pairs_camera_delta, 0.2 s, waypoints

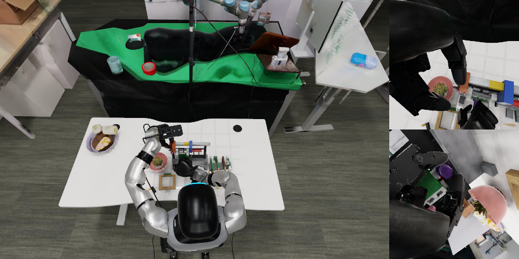R -64 198 1161, -4 -18 98, -100 -5 -5, 25, tips -8 71 127, 0 105 125, -44 50 62. L -116 71 999, 37 78 50, -28 61 -74, 30, tips -15 -68 126, -14 -108 125, -52 -47 58. Camera 1138, -1 -57 -82

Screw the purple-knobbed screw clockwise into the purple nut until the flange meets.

R: position x=+0 y=+0 z=+0 rotation rx=+0.0 ry=+0.0 rz=-0.2 grip=+8 thumb thumb_x=+0 thumb_y=+1 thumb_z=+0 index index_x=+0 index_y=-1 index_z=+0 | L: position x=+0 y=+0 z=+0 rotation rx=-0.1 ry=-0.1 rz=-0.1 grip=+4 thumb thumb_x=+0 thumb_y=+0 thumb_z=+0
